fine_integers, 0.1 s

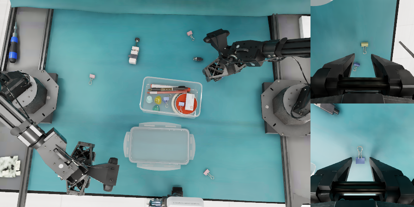R 118 -226 12, -1 0 -100, 41 -91 0, 36. L -240 223 73, 1 0 -100, -99 12 -1, 35. Camera -237 -1 969, 24 1 -97, 4 -100 0
11796,-22620,1227,30681,6650,-97,3581,-23980,22325,7260,-20793,23423,-32,3514

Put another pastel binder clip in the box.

11745,-22619,1199,30668,6696,-133,0,-23980,22323,7263,-20809,23435,-29,3618
